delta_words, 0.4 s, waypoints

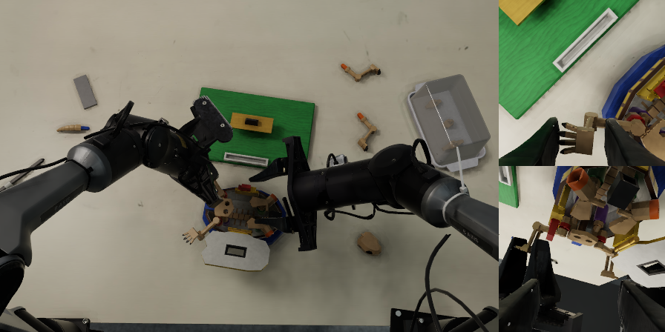R 10 736 201, -77 63 4, 13 21 -97, 59. L -84 784 267, 28 95 15, 57 -5 -82, 33. Camera 865, -1 94 33, 100 1 0

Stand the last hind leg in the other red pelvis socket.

R near 1 tipaway 0 open 1 L left 8 up 30 near 4 tipaway 0 open 1
